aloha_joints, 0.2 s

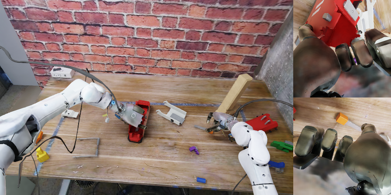R joints -53 -30 0 -100 -46 -10 44, 599 -299 70, 14 39 -91, -95 32 -1, 39, tips -2 -136 247, 0 -184 248, 12 -136 156, 36 -137 150, 50 -146 133. L joints -14 38 83 -69 105 -45 43, 589 66 80, 49 -7 -87, -13 -99 0, 73, tips -49 131 231, -50 220 227, -16 150 130, 6 152 125, 21 163 111. Camera 35 -25 880, 68 4 -74, 7 -100 0
[-0.237, 0.663, 1.454, -1.205, 1.830, -0.785, 0.744, 0.76, -0.049, 0.131, 0.231, -0.050, 0.220, 0.227, -0.016, 0.150, 0.130, 0.006, 0.152, 0.125, 0.021, 0.163, 0.111, -0.917, -0.529, -0.001, -1.752, -0.809, -0.171, 0.766, 0.41, -0.002, -0.136, 0.247, 0.000, -0.184, 0.248, 0.012, -0.136, 0.156, 0.036, -0.137, 0.150, 0.050, -0.146, 0.133]

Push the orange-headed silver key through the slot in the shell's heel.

[-0.237, 0.663, 1.454, -1.205, 1.830, -0.785, 0.744, 0.31, -0.049, 0.131, 0.231, -0.050, 0.220, 0.227, -0.016, 0.150, 0.130, 0.006, 0.152, 0.125, 0.021, 0.163, 0.111, -0.920, -0.539, 0.021, -1.699, -0.787, -0.136, 0.736, 0.43, -0.002, -0.137, 0.247, 0.000, -0.183, 0.248, 0.012, -0.136, 0.156, 0.036, -0.137, 0.150, 0.050, -0.146, 0.133]
